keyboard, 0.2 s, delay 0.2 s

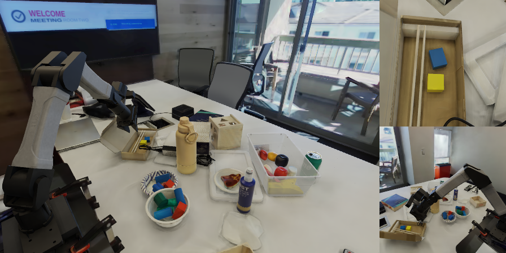R -277 476 871, 19 77 61, 98 -15 -11, 38. Camera 633, 0 46 89, 100 1 0

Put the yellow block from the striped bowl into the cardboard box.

> a1 f2 s6
